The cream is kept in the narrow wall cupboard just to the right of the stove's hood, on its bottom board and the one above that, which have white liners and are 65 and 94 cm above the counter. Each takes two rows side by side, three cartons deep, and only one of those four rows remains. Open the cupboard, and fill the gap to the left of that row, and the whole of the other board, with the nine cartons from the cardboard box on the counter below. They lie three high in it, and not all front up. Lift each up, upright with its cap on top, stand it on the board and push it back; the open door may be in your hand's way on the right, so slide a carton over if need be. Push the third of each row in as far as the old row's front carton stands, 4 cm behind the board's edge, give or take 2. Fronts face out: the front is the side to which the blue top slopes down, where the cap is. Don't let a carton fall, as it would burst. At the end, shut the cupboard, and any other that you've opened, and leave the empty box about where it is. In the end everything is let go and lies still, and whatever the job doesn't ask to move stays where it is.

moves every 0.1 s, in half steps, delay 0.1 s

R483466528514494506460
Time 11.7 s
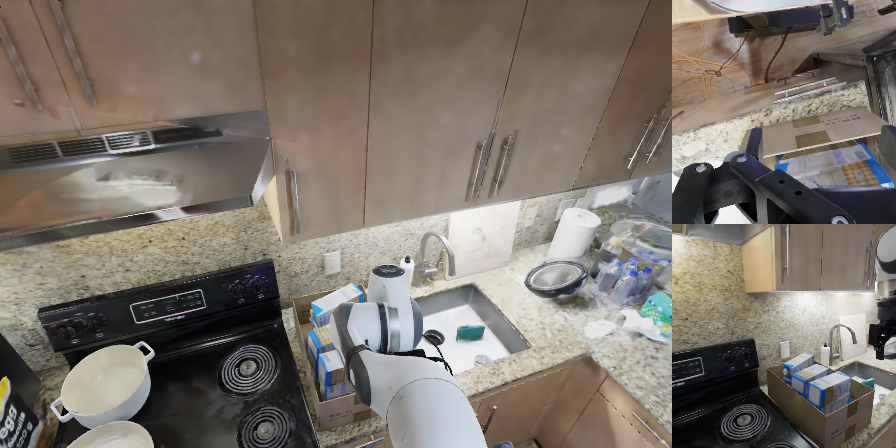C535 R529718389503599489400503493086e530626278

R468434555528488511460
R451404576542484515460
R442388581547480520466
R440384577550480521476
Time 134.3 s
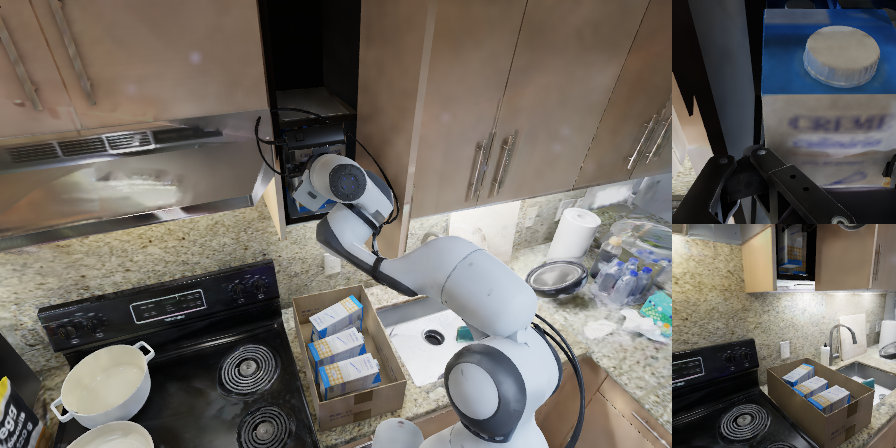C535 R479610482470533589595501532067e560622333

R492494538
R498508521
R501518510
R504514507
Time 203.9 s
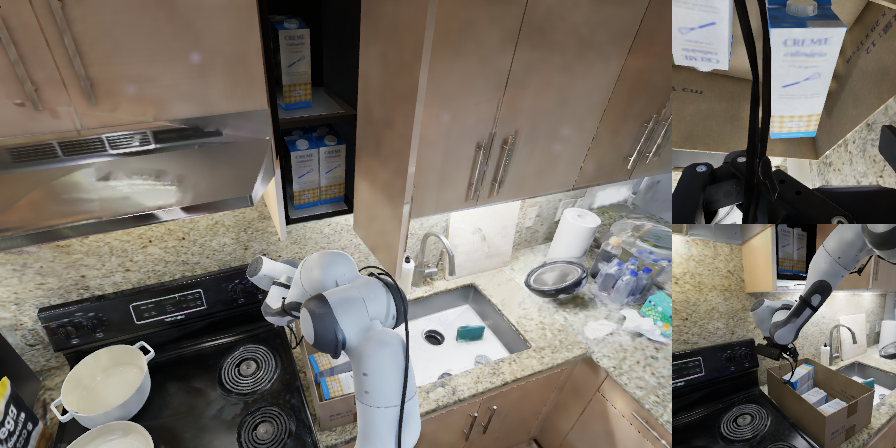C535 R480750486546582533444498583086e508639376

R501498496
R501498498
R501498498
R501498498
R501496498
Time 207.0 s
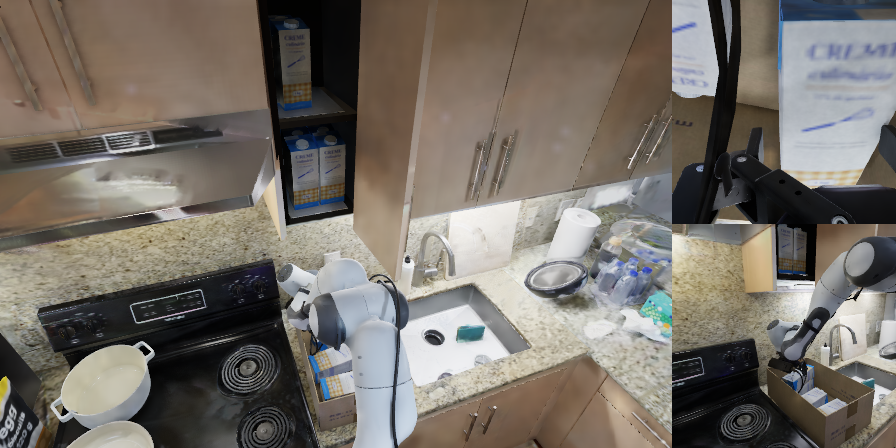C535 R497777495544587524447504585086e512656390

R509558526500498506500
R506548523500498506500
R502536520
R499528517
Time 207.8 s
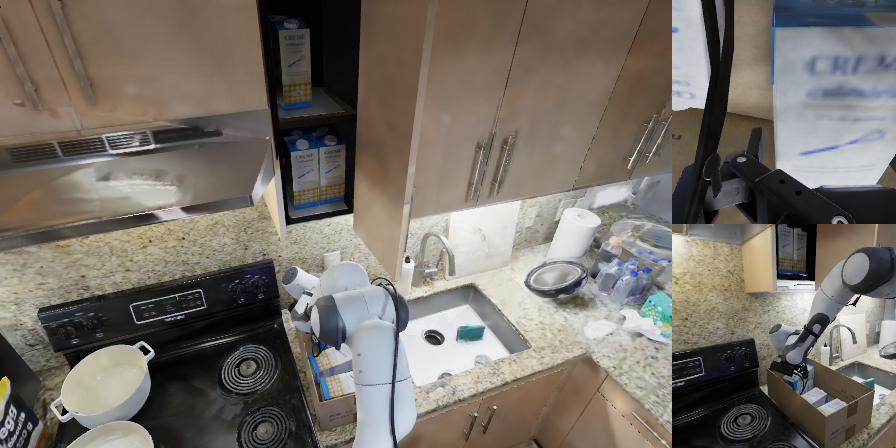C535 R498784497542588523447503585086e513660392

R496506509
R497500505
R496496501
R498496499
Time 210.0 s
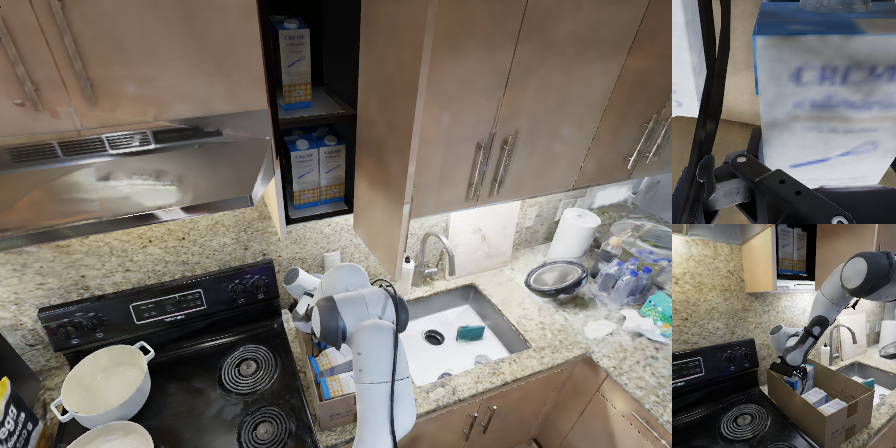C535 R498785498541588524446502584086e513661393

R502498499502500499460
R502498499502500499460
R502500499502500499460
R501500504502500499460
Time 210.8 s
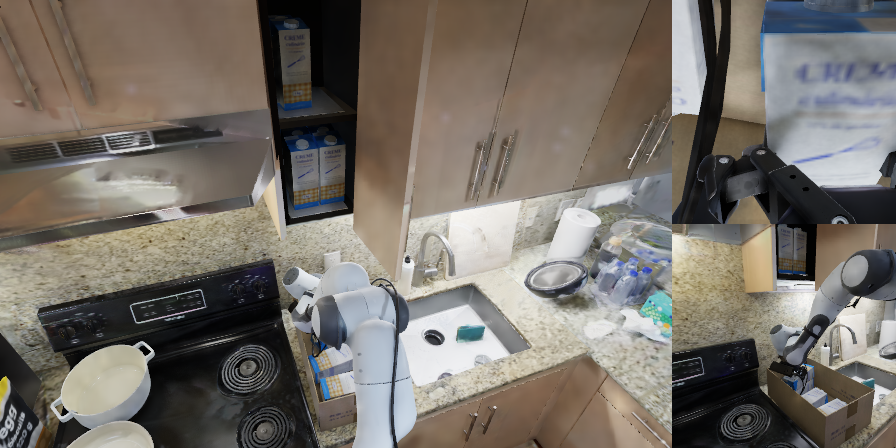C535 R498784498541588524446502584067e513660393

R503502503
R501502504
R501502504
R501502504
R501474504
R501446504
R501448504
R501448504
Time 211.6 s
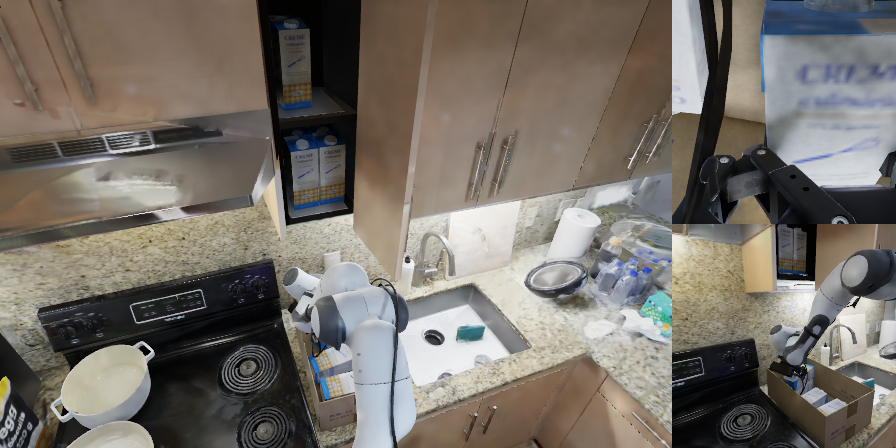C535 R498784498542588524446502584067e513660393

R501450502
R501452502
R499452502
R499452502
R498456501
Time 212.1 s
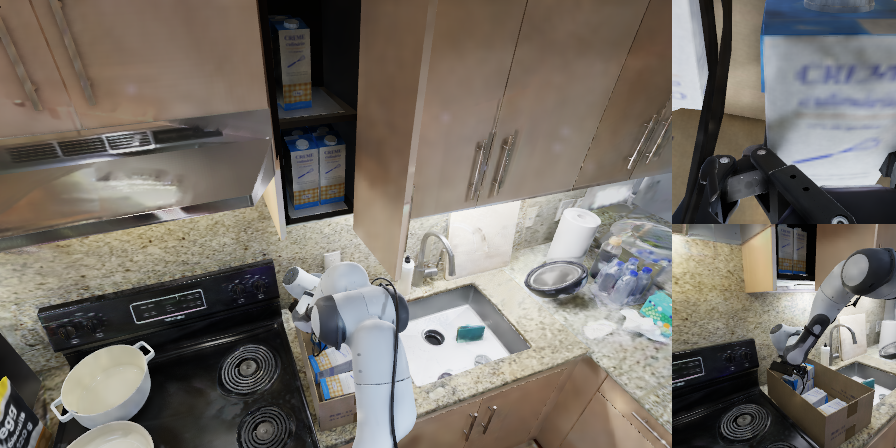C535 R498782498542587525446501584067e513659392

R499466498
R501482496
R502498493
R502506493
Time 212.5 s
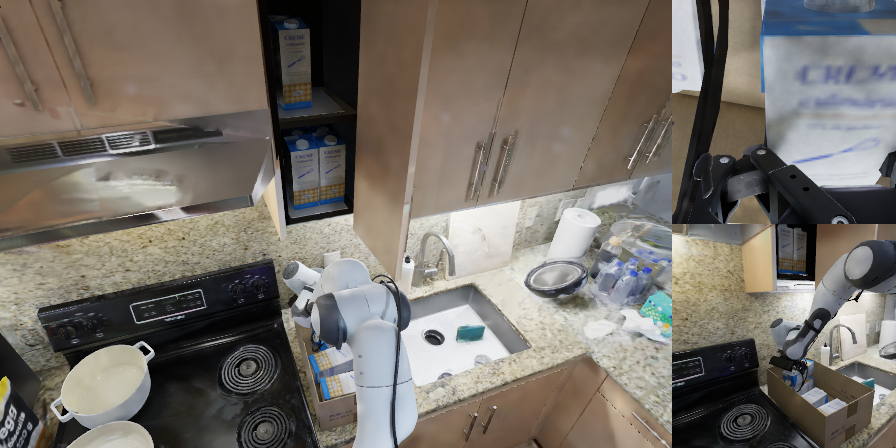C535 R498776499541588526446501584067e513656391

R499508496
R498506501
R497504505
R498502507
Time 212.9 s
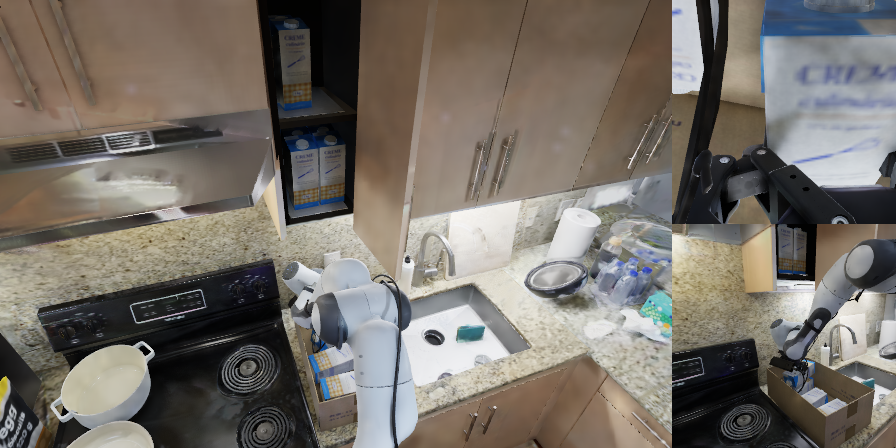C535 R498777497541588524446502584067e513655390

R498502507
R498502509
R499476498501500504490
R501450489504502505490
R509418456506502513490
R517394420508502521490
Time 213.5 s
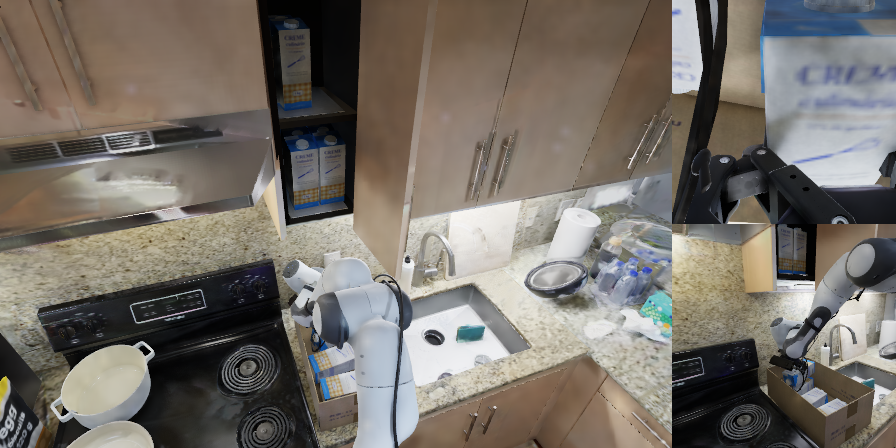C535 R498774497540588524447500585067e515652388

R519398397506502523490
R521412382506502523490
R520428378506504523490
R513452397505502519490
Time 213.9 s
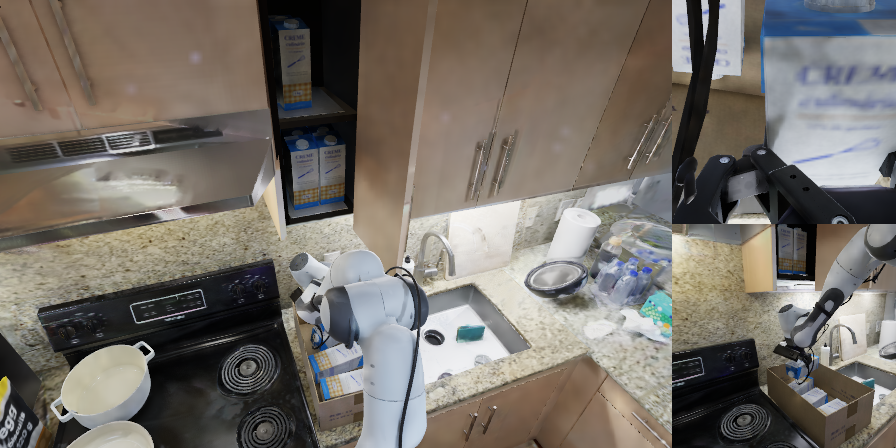C535 R501761486531591526449494586067e519639378

R494442390505506526490
R479428379503510532490
R456408371502514539490
R445392368503516541490
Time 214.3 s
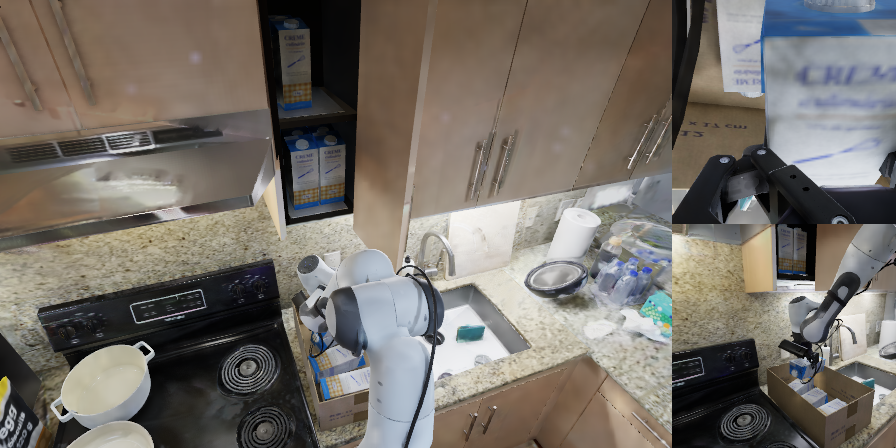C535 R498755471520596522455489589067e522628365

R433386371504516543490
R426388375504518545490
R436402395505518542490
R447416415507516540490
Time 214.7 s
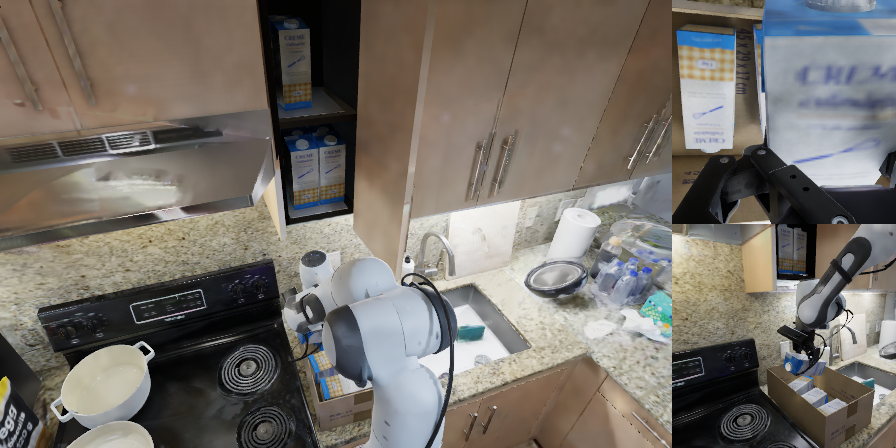C535 R484742451499599515465485593067e520619347

R459428435508516535490
R460436445506518536490
R453436451504518538490
R458442460505516534490
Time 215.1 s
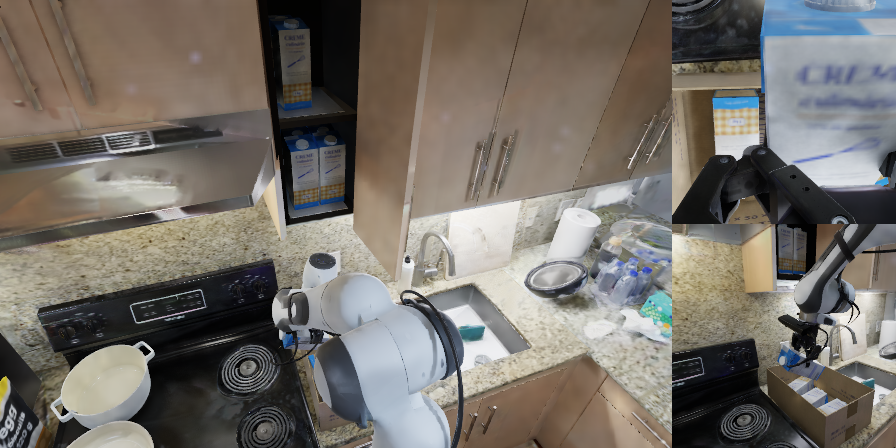C535 R476735440481597513474482595067e518615332

R457442458502516537490
R454442455499518542490
R468448465499516535490
R463454463498516538490
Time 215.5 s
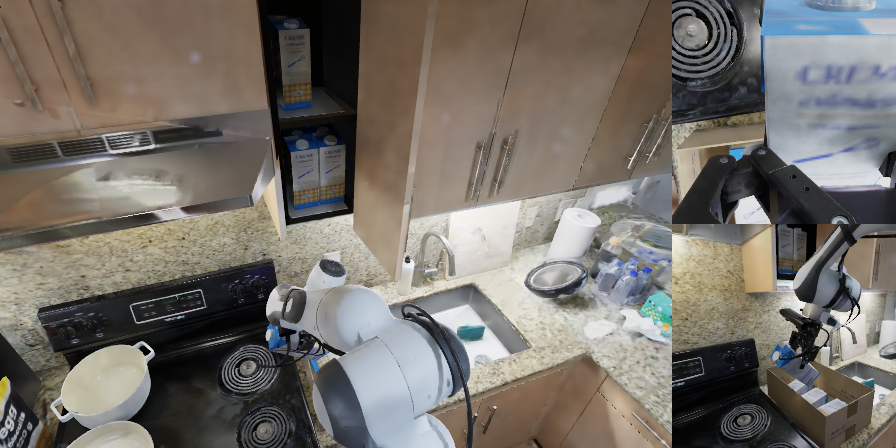C535 R467731431464592511481481596067e519615325

R455460459497518542490
R449474450493520550490
R446486447490520553490
R450500447490522553490
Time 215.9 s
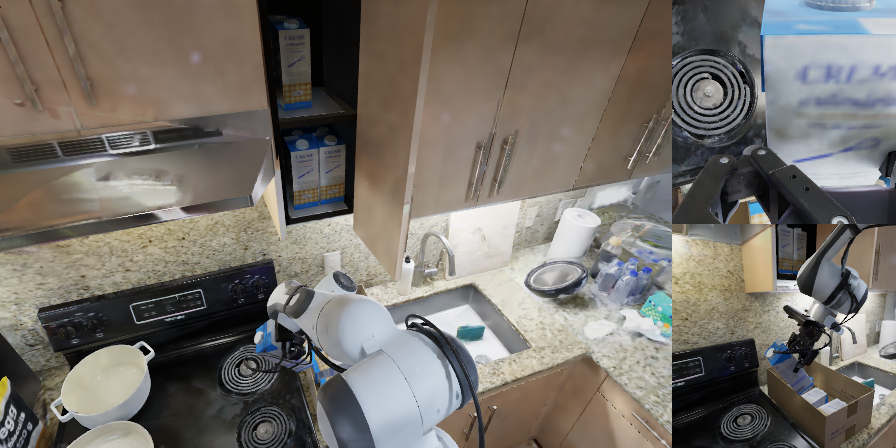C535 R458731422444582509490482598067e520614321

R455510450487522551490
R472506468490520538490
R476518473489520534490
R477530477489522534490
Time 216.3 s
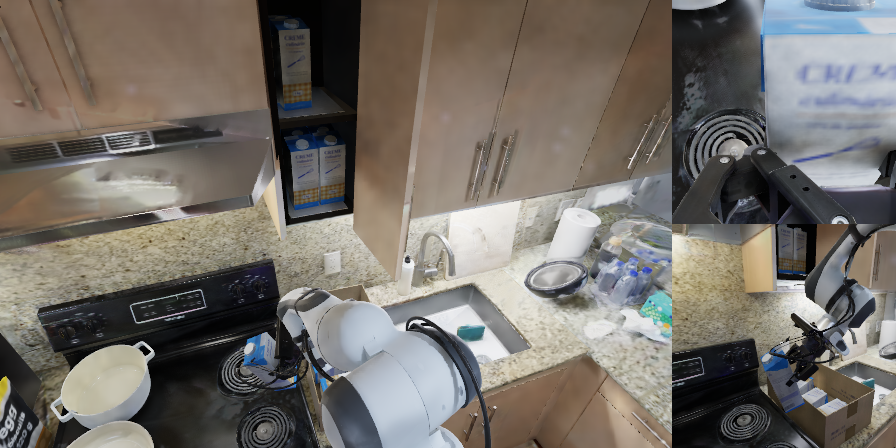C535 R450735413428569509498486599067e521614322

R475536478487522535490
R478550475486520533490
R480558474486522531490
R480566472486522531490
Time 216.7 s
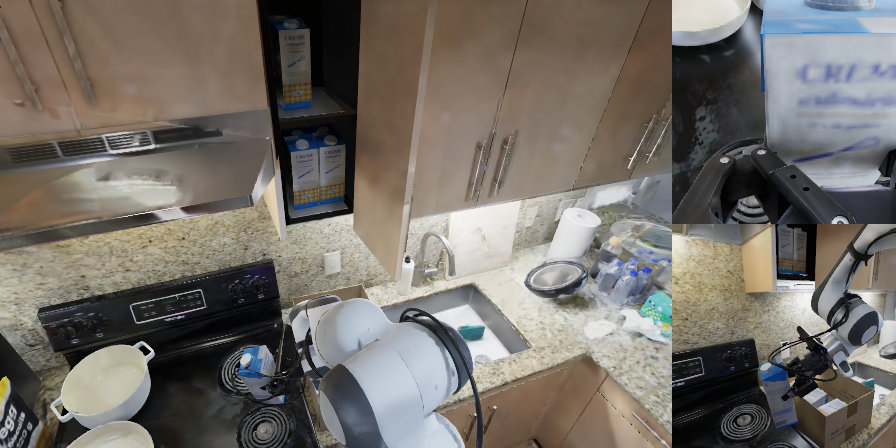C535 R445742406418557511506490599067e519615328

R489552482486520525490
R491558482487518520490
R493562483489518520490
R492566477489520520490
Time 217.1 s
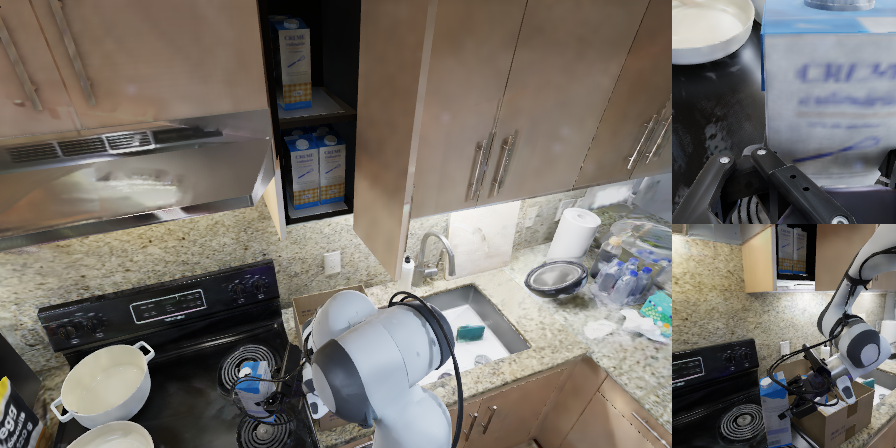C535 R442752401413548514513494599067e516617339

R498554484488516516490
R504556491488512510490
R506552500491510505490
R507546509493510504490
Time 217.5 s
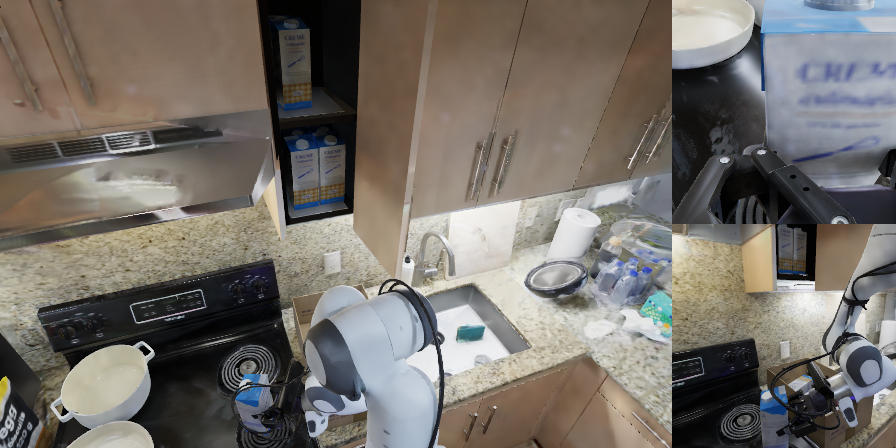C535 R441760397411543517517497599067e513621349

R505542511493508504490
R505538509490508503490
R506532507490506503490
R506528507490506503490
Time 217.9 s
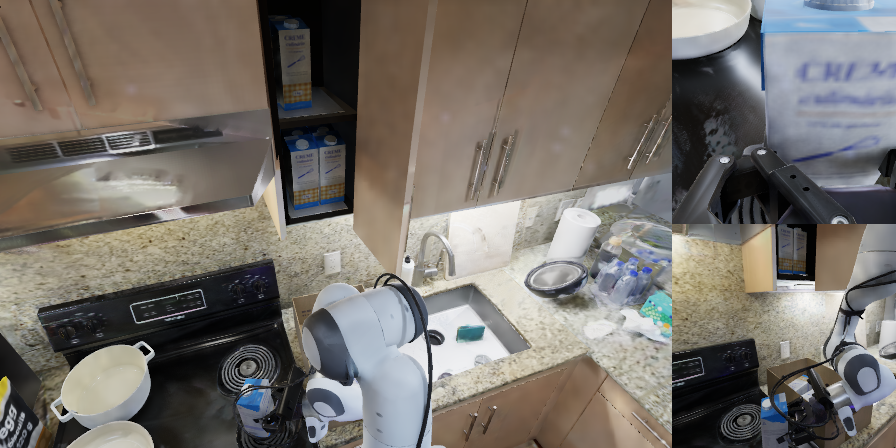C535 R441766398411543517518496598067e512624356

R507524504490506503490
R507520502490506503490
R509520502490506503490
R508520500490506503490
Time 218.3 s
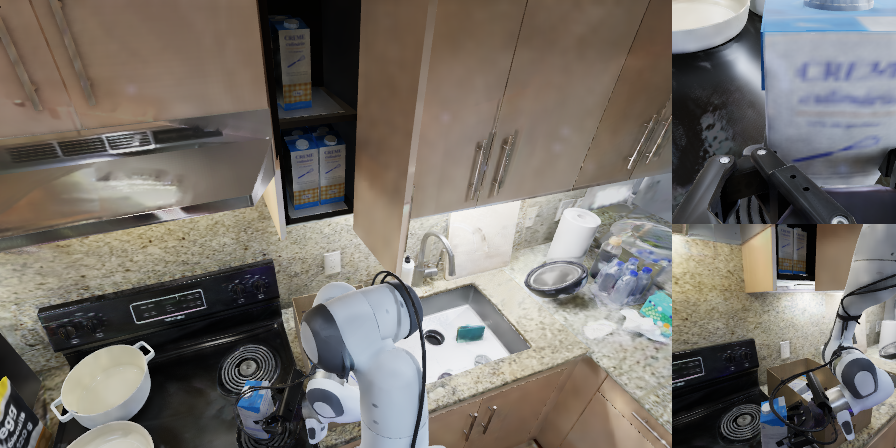C535 R440769398411543517517496598067e511626360

R511516501492508502490
R512516499492506500490
R514516498491506498490
R516516498491506498490
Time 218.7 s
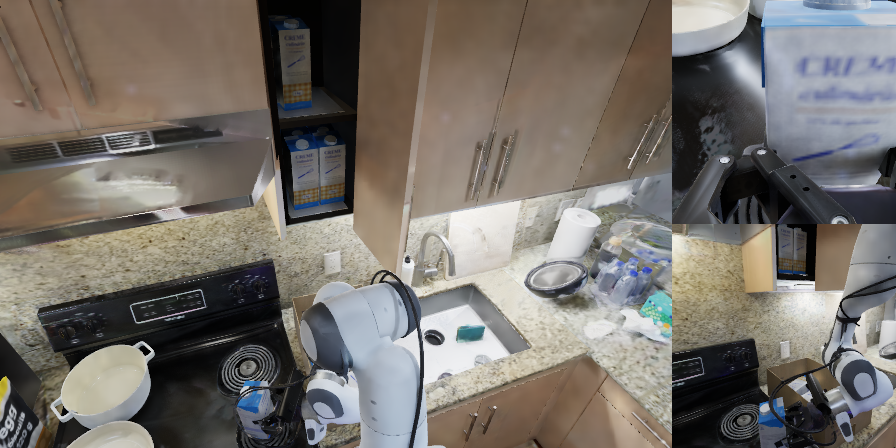C535 R439769399411541518518497598067e510627361

R516516498491506498490
R516516498491506498490
R516516498491506498490
R515516496491506496490
R513516494493504496490
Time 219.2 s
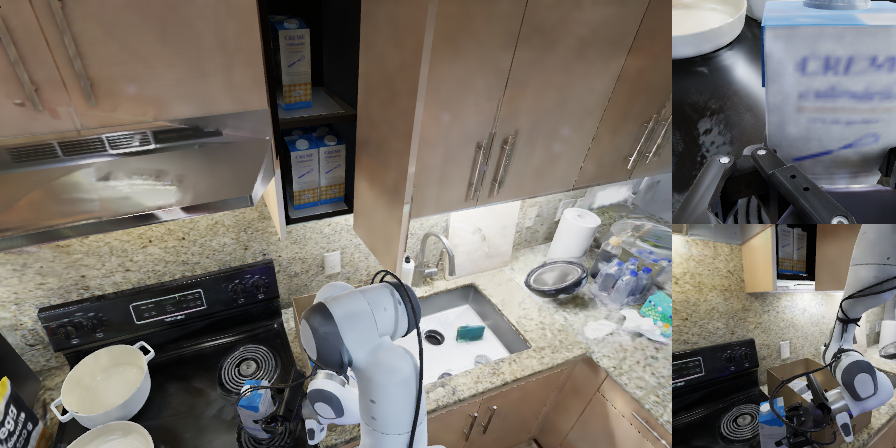C535 R440769399410540519520498598067e510627361

R512516492495502495490
R512516490496500495490
R509514489
R509514489
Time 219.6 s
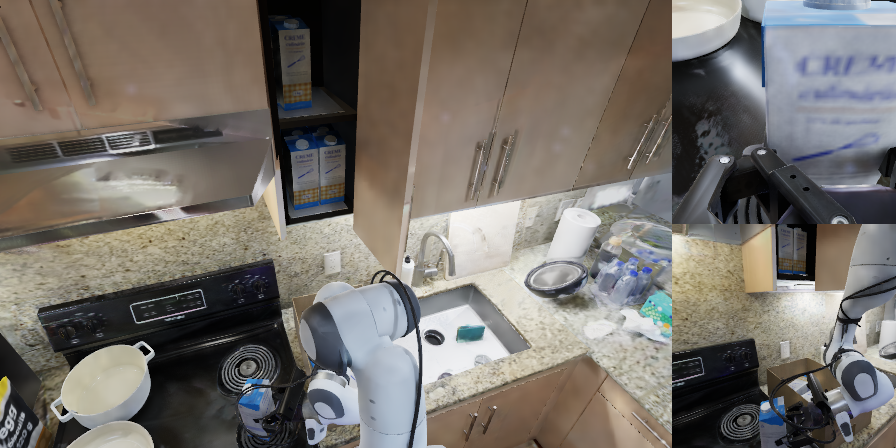C535 R440769400411540519521500598067e510627361

R509514489
R505506495499498498519
R500498500500500500519
R533486493499500496519
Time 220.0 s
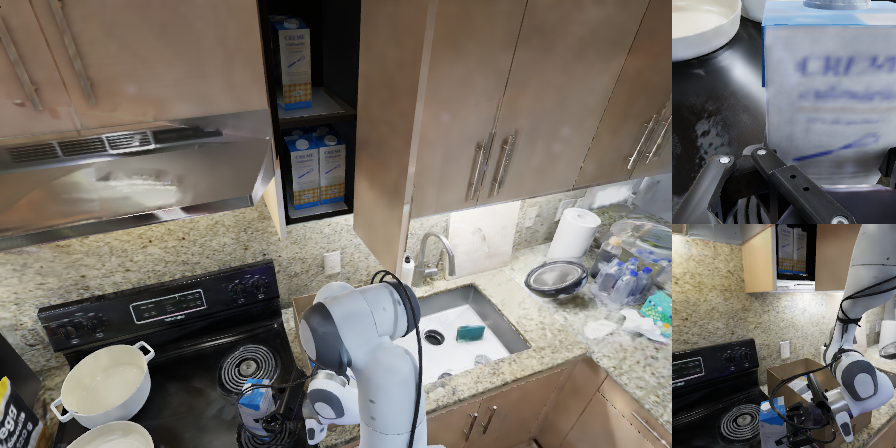C535 R440769400411541520521500598074e511627361

R564474484498498494512
R587466501494490485500
R602458522490484478500
R582464556486478471500
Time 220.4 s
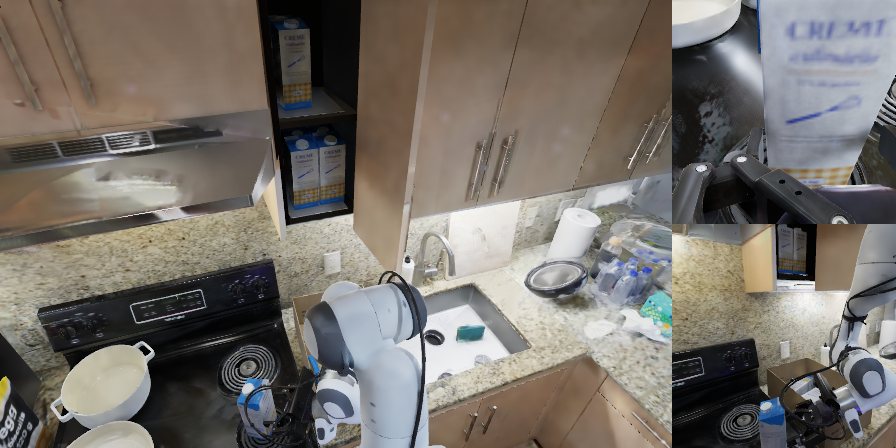C535 R451769400413546515518502598086e513625359

R558472581482474466500
R528484592481472462500
R508494597480472458500
R491504594481474455500
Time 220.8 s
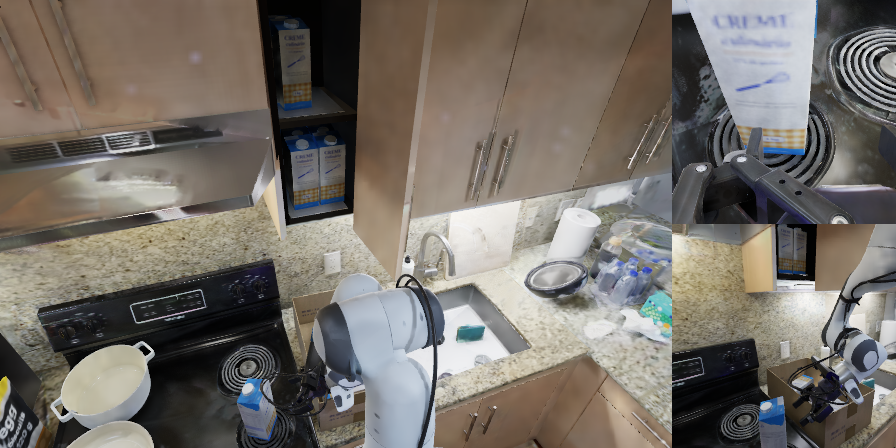C535 R460765411421561499506509599086e517622355

R477512587483474453500
R459522576482476451500
R446532567482478449500
R437536557484482449500
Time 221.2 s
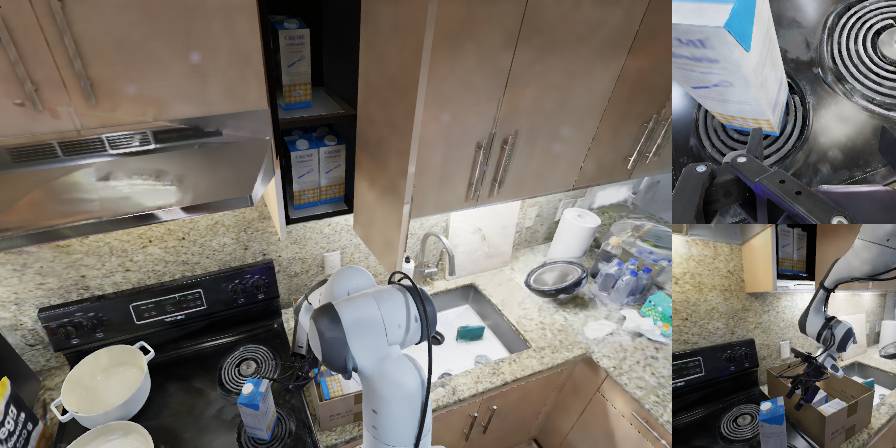C535 R457765421438577483496519598086e513624358

R434538554486484448500
R436536547487486447500
R438532544490488449500
R439524536492488448500
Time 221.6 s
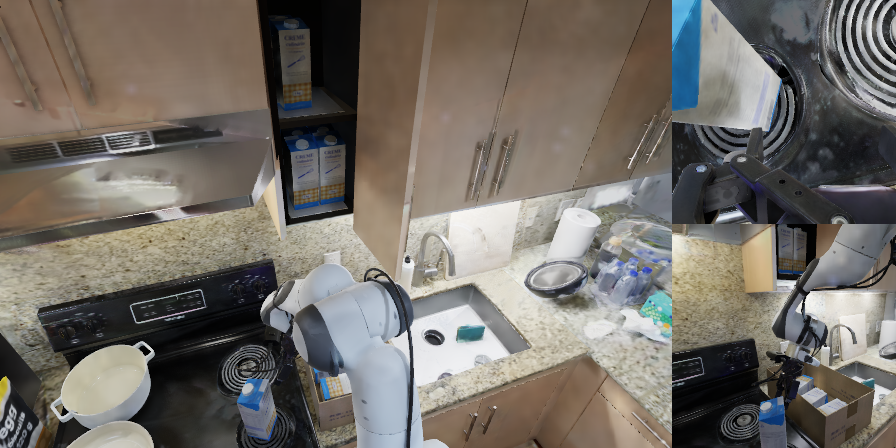C535 R449769426463589473495527596086e505629363

R443516526490490449500
R445508519491490446500
R448502514493492446500
R451498510495492443500
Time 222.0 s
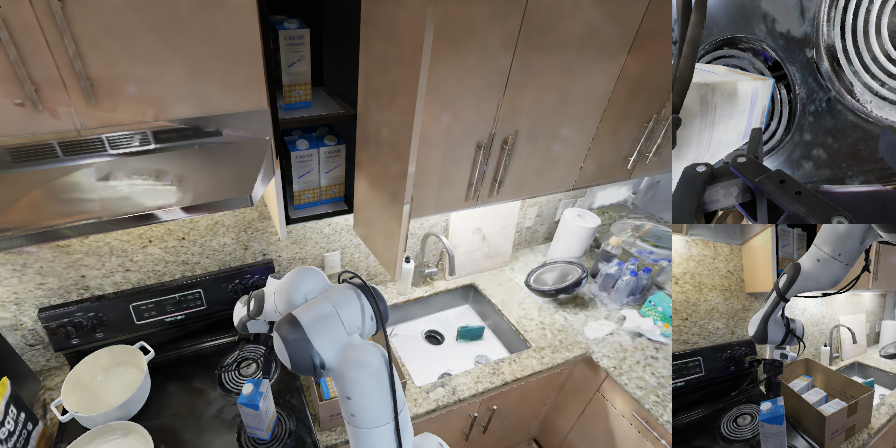C535 R441770428488594468498532595086e495635365

R452496507497492443500
R455492504499492444500
R459492501501494444500
R462490496503494443500
